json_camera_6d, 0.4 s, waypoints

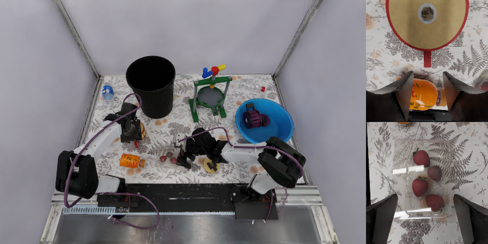R -20 158 938, -84 19 51, 12 -85 52, 86. L -242 87 968, -4 21 98, 99 -11 7, 45. Camera 961, -1 -51 -86
{"right": {"position": [-0.020, 0.158, 0.938], "rotation": [-0.530, -0.497, -0.687, 0.125, -0.847, 0.516], "gripper": 0.086}, "left": {"position": [-0.242, 0.087, 0.968], "rotation": [-0.126, -0.972, 0.198, 0.991, -0.115, 0.069], "gripper": 0.045}}

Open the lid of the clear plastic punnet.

{"right": {"position": [-0.021, 0.162, 0.951], "rotation": [-0.521, -0.511, -0.684, 0.150, -0.843, 0.516], "gripper": 0.087}, "left": {"position": [-0.242, 0.087, 0.968], "rotation": [-0.126, -0.972, 0.198, 0.991, -0.115, 0.069], "gripper": 0.045}}
